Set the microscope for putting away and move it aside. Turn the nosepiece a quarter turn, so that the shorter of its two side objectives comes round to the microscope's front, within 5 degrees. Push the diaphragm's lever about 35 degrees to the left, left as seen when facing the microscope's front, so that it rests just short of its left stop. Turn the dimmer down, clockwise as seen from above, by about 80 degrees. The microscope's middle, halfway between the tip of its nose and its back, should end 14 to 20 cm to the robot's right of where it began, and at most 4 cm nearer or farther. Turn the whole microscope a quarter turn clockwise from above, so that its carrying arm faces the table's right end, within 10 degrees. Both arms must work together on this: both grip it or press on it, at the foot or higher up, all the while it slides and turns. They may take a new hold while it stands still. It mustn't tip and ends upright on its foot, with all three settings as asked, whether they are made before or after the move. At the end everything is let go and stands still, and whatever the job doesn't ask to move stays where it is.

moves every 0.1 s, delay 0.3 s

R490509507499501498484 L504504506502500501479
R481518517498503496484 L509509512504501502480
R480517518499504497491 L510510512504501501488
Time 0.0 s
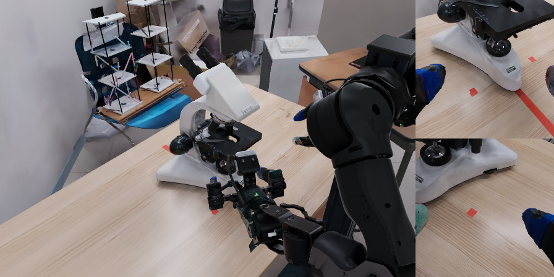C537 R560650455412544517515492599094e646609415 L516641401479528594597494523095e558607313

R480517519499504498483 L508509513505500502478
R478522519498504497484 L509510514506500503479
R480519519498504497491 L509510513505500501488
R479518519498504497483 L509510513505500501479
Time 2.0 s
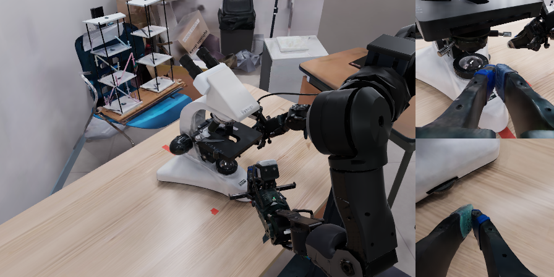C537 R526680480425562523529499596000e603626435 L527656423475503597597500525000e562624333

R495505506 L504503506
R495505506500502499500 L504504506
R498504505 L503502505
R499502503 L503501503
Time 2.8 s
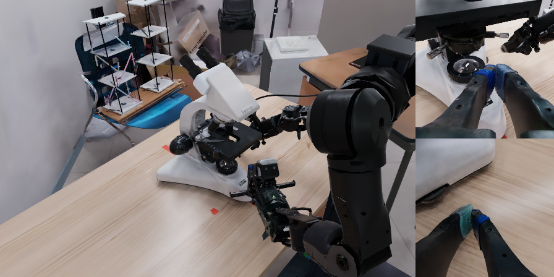C537 R523683482427564524531500595000e597625437 L527657426475501597597500525000e562626336

L502502500
L502502500
L502502500
L502502500
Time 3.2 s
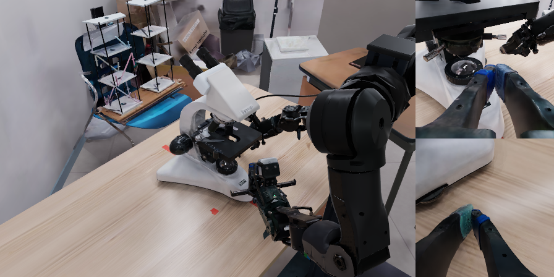C537 R523683483427564524531499595000e597625437 L528657427475500597597500525000e561626337

L502502500
L502501500
L502501500
L502502500
R496504496500499500500 L500502506
R492508492500498500500 L498501512
R490511488499497500500 L497500516
R490512489500497500500 L498499517
R492510491 L498499518
R494508492 L497499518
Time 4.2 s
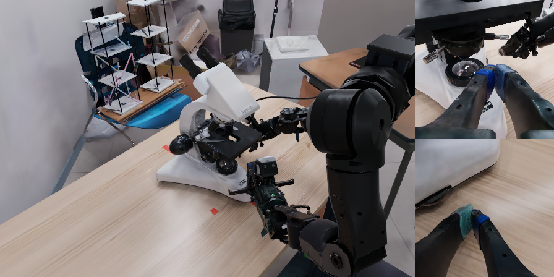C537 R521685481426563524530499595000e595625437 L527657429475501597597500525000e560627338

R492505496 L496500510
R489502500 L496500503e488501500
R490500499 L495502498500502500500e487500496
R494500497 L495503497500503501500
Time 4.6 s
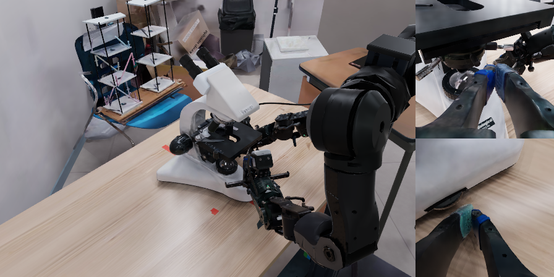C537 R518688478426563523528499596000e591624437 L525657434475501597597500525000e559628342

R495501493 L494503496
R494501492 L494501496500503500500
R496501490 L494501495499504500500
R498501488 L493502495499504500500
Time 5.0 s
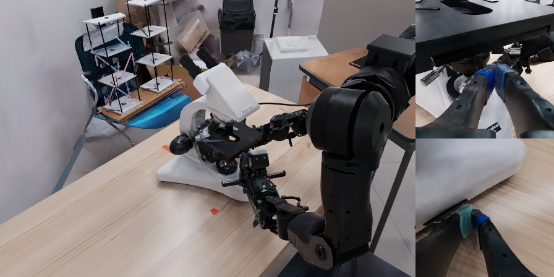C537 R515688479426563525530498595000e586622438 L523657435476500597597500524000e555628342

R499500487498498501500 L492501495500503500500
R500500486498498501500 L491501496500503501500
R499501485498497501500 L491502496499503501500
R498501484497497501500 L491502497499503500500
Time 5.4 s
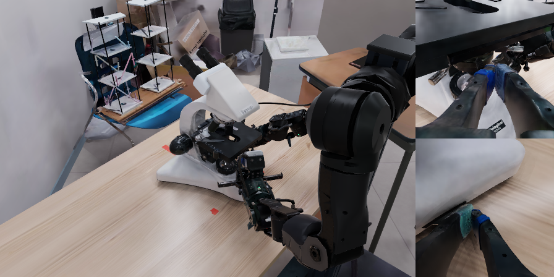C537 R515688479428564526531496595000e586623437 L521657434480500598598499520000e553628341

R497501483497497501500 L493501497
R496501482497497502500 L496501498
R496501483497497502500
R495501484497497502500
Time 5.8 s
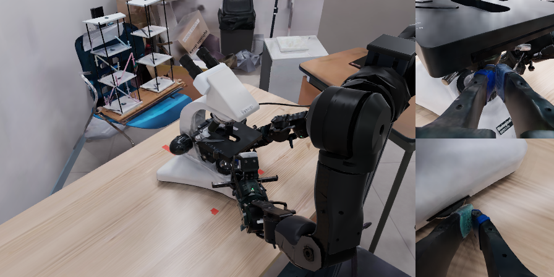C537 R516688478428564527531495595000e589624436 L519657433484500599599500516000e550628341

R502501484497497501500 L502501499
R510501484497496501500 L505501499
R506501498497497502500e508499507 L508501499500499500500
R501501518e490490519 L510501499
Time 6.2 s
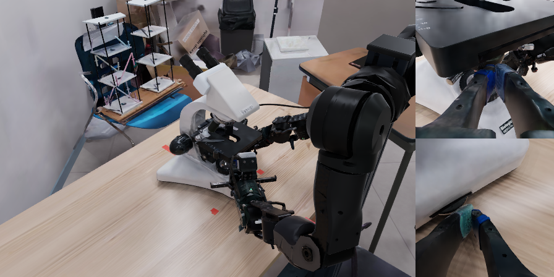C537 R516688477428564527532495595000e590625435 L518657432484500599599500516000e549628341

R496501521 L510502488
R490498512 L509502477
R492501499 L506501471501502499514
R493501493 L501500469502502500509
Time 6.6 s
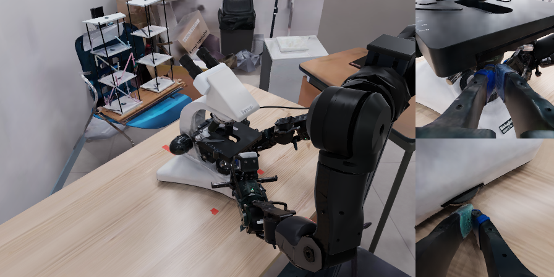C537 R517689476425563522528499596000e591624437 L519656432483499598598500517000e550628340

R495501494 L494494470506504500526
R494501492 L490491470508506500520
R496501490 L485491470509506501534
R498500488 L483490471509506502523
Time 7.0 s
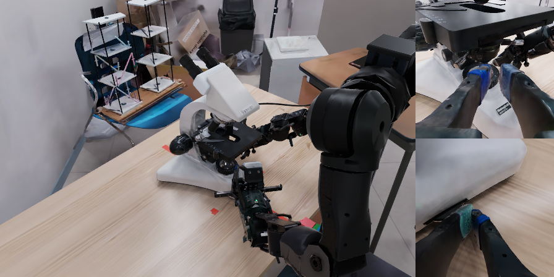C537 R515688479426563524530498595000e587622439 L520655424484496599599500516009e551626334

R499500487 L482489472510506502535
R499500486498498501500 L482488473510506502524
R499501485497497501500 L483488474510506502535
R498501484497497501500 L484488475510507502524
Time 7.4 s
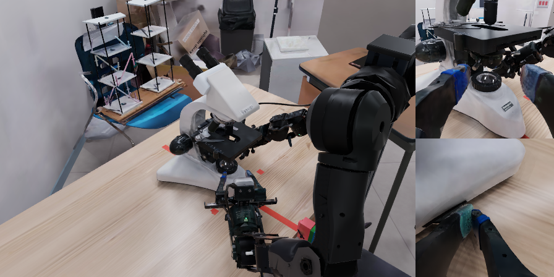C537 R515688479427563526531496595000e587622438 L516649411493478597600498507053e545623330

R497501483497497501500 L489494485505504501513e480494501
R496501482497497501500 L494500496e486495499
R495501483497497501500
R495501484497497502500
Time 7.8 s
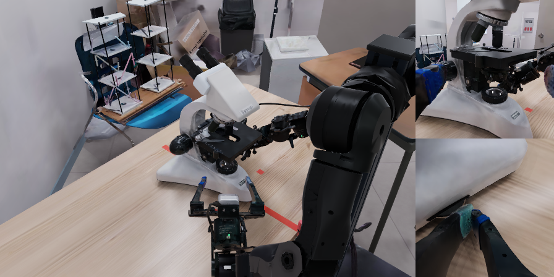C537 R516688478428564527531496595000e589624437 L510644402500464593600499500092e538622330

R502501484497497502500
R510501484497496502500
R518490489497497501500
R525480500
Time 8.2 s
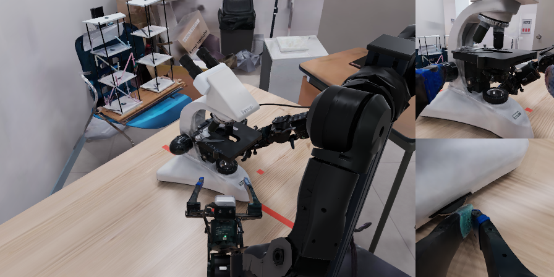C537 R516688477428564528532495595000e590624436 L509643401501463593600499499093e535620330

R521482506
R518480503500496503514
R518476500499492504507 Le494497499
R517474500500488505506 Le493496499
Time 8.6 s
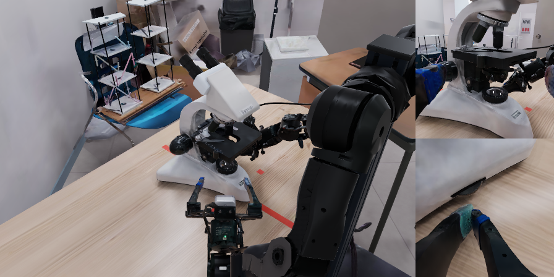C537 R522684473426563523528498596000e601626434 L509644401501463593600499498093e534620330

R514475500500487506500e524489516
R510476497499485507507e519487519
R510477496500483507506
R508476495500482507509
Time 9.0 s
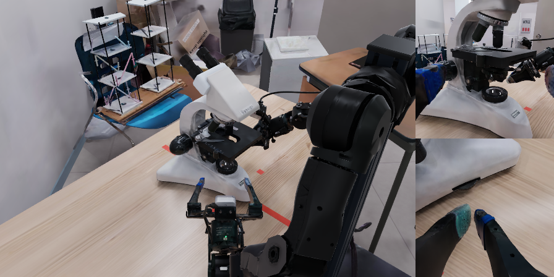C537 R527676474421560515519500598007e610625436 L509644401501464593600499498093e533620330

R508475497500483507506
R505473498501484508508e507481524
R505475497501485508506e506472531
R504478494503484507507
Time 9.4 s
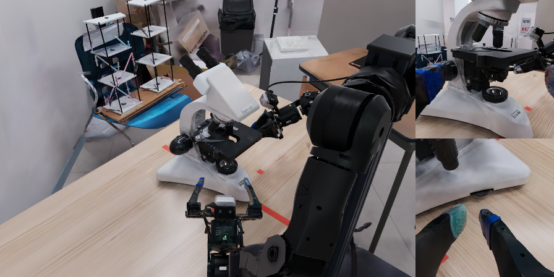C537 R531664471413549493493502600017e617619444 L509644401501464593600499498093e533619330

R503480492504484507500
R498478489505485508500
R496478487506486509500
R492477486507487510500
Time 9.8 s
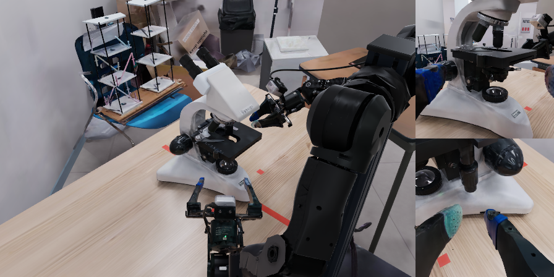C537 R532653469411537475472497596026e618611453 L509644401501464593600499498093e533619330

R490478484508488511500 Le495497499
R489479484508489511500 Le495497499
R490481485507491509500e493489509
R491484487505493507500e493488510
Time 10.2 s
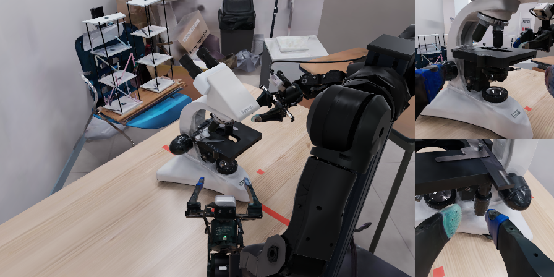C537 R530645465412529462456483588027e616606458 L509644401501464593600499499093e533619330

R497492492503495504500
R498494496502496503500
R497494495502496503500
R496493495503497503500
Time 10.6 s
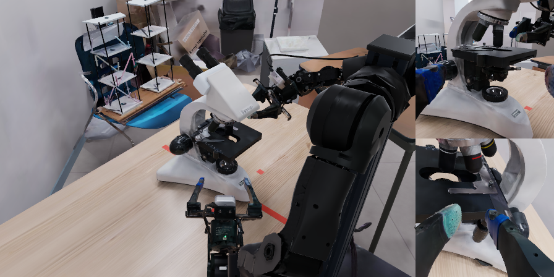C537 R526638459414522454449470581027e614604460 L509644401501464593600499498093e531619330

R497495494503497503500e496492505
R498495494502497503500e496492506
R498494494502496502500
R498494496502497502500
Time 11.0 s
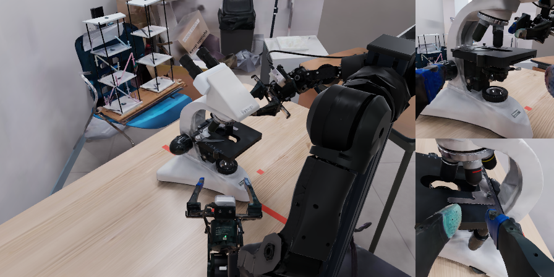C537 R525636458415520451447465577027e613603461 L509644401501464593600499498093e531619330

R498495497501498502500
R500499498
hold
hold
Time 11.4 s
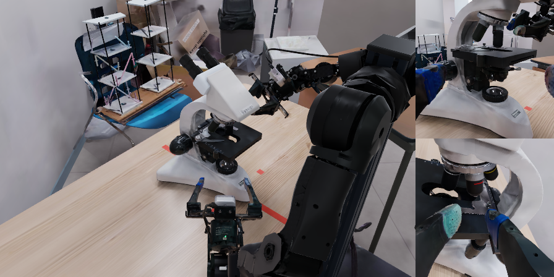C537 R523634457416519448446461574027e611601463 L509644401501464593600499498093e531619330

hold
R494502494
R486503490
R481503486
R481503487
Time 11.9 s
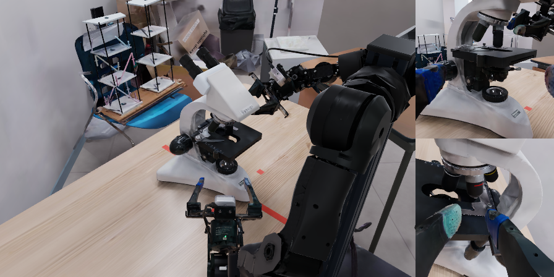C537 R523633456417518448445460574027e611601463 L509644401501464593600499498093e531619330

R482503489
R482503490
R492503490497501498500
R502504492495502497500
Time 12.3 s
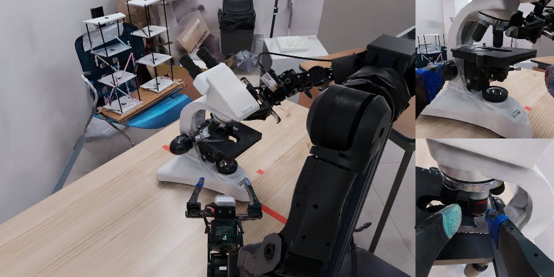C537 R517635451417518447445459573027e607603462 L509644401501464593600499498093e531619330

R508504493492503495500
R509506491490505493500
R509507490491509494500
R508508488492512495500
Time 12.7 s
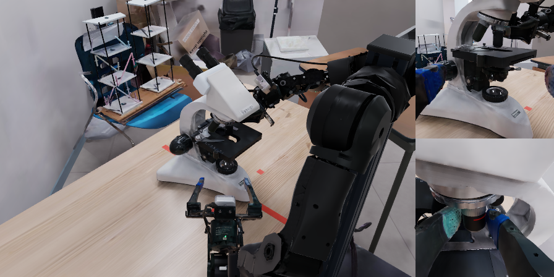C537 R513635449416517448446461575027e604605461 L509644401501464593600499498093e531619330

R507509487493514496500
R506509486494515497500
R506509486494515498500
R505509485493515498500
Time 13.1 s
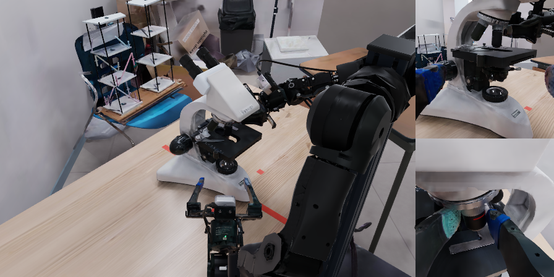C537 R514634449408515463461473588028e611606459 L509644401501464593600499498093e531619330

R505509485493515498500
R504509485492515498500
R503509484492515499500
R502509484492515500500
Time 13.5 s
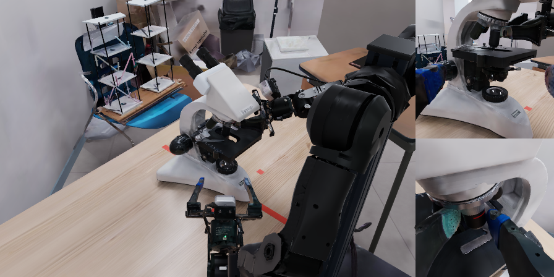C537 R514635448402513484482477596028e616609456 L509644401501464593600499498093e531619330

R501508483490514500500
R499508482489513500500
R498508481488512501500
R496507479488511502500
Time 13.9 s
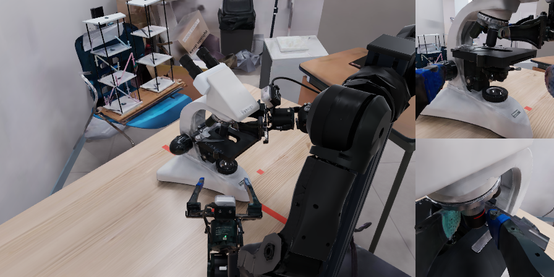C537 R514636447401509513512485598028e616615450 L509644401501464593600499498093e531619330

R497507480490504501500
R497506481493498500500e501509483
R497505483496494499500e502506488
R497505484496494499500
